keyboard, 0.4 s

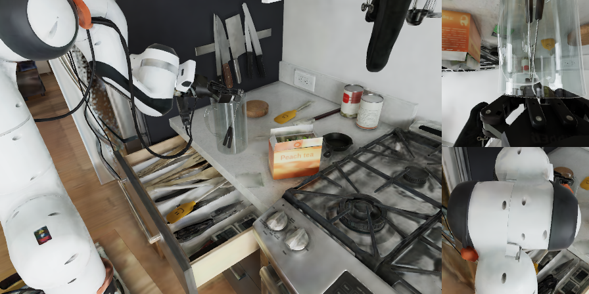R 15 400 876, 87 44 21, -23 0 97, 12. Camera 590, -5 56 83, 100 9 0

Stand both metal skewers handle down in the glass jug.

> r1 w1 z6
